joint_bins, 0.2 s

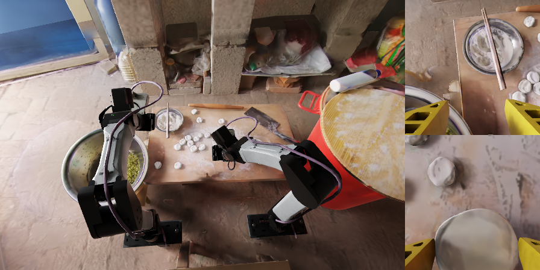R joints 35 91 45 -21 14 33, 295 -72 40, 46 3 -89, -1 -100 -3, 69. L joints 6 80 69 -40 9 11, 374 245 204, 62 -9 -78, -14 -99 0, 48. Camera -130 49 852, 54 -3 -84, -7 -100 -1

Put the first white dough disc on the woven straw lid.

128 128 128 128 127 128 182 128 128 128 128 128 128 133
